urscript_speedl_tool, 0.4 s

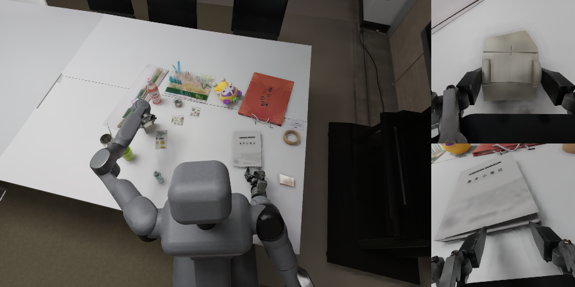R 194 1254 494, 2 53 85, 99 12 -10, 62. L -461 1252 803, -19 94 28, 82 -1 58, 71. Camera 1278, -2 88 47, 100 2 0

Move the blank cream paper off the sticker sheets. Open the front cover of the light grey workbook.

speedl(in_tool([0.031, -0.013, 0.017, 0.68, -0.10, -0.24]), a=5) # right
rq_move(77) # right
speedl(in_tool([-0.004, -0.005, 0.040, 0.00, 0.00, -0.01]), a=5) # left
rq_move(65) # left
